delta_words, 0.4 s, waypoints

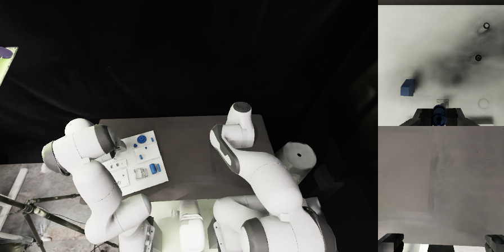R 213 897 522, 1 100 1, 100 -1 8, 78. L -471 1156 574, -1 100 1, 94 0 34, 12. Camera 1208, 1 82 57, 100 -1 0

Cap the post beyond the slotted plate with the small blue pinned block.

L right 7 down 4 near 5 tipnear 1 ccw 1 close 5
